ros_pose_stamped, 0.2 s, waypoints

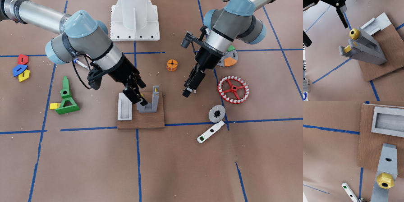R 557 20 205, 30 54 -79, -94 1 -34, 87. L 546 165 200, 47 -45 -76, -72 30 -62, 88. Camera 863 -5 804, -43 7 -90, 7 100 4
right_pose: {position: {x: 0.5570, y: 0.0198, z: 0.2049}, orientation: {x: -0.697, y: 0.637, z: 0.079, w: 0.318}}
right_gripper: {position: 0.0866}
left_pose: {position: {x: 0.5462, y: 0.1652, z: 0.2000}, orientation: {x: -0.487, y: 0.802, z: -0.334, w: 0.087}}
left_gripper: {position: 0.0876}

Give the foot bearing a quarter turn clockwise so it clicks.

right_pose: {position: {x: 0.5561, y: 0.0146, z: 0.1935}, orientation: {x: -0.743, y: 0.613, z: 0.071, w: 0.258}}
right_gripper: {position: 0.0871}
left_pose: {position: {x: 0.5462, y: 0.1652, z: 0.2000}, orientation: {x: -0.487, y: 0.803, z: -0.333, w: 0.087}}
left_gripper: {position: 0.0869}
